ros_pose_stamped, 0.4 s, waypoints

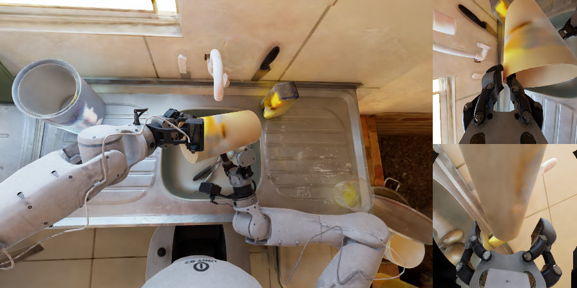R 419 -95 174, 93 27 25, -12 -43 90, 120. L 477 30 263, 47 -64 -61, -81 -4 -58, 6. Camera 284 9 866, 21 -8 -97, -2 -100 8
right_pose: {position: {x: 0.4194, y: -0.0948, z: 0.1741}, orientation: {x: 0.454, y: 0.409, z: 0.712, w: 0.346}}
right_gripper: {position: 0.1202}
left_pose: {position: {x: 0.4767, y: 0.0298, z: 0.2626}, orientation: {x: 0.569, y: -0.692, z: 0.443, w: 0.027}}
left_gripper: {position: 0.0059}

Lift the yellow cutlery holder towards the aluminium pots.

right_pose: {position: {x: 0.4448, y: -0.1675, z: 0.1468}, orientation: {x: 0.502, y: 0.437, z: 0.703, w: 0.251}}
right_gripper: {position: 0.1149}
left_pose: {position: {x: 0.4890, y: 0.0949, z: 0.3252}, orientation: {x: 0.454, y: -0.794, z: 0.398, w: -0.074}}
left_gripper: {position: 0.0000}
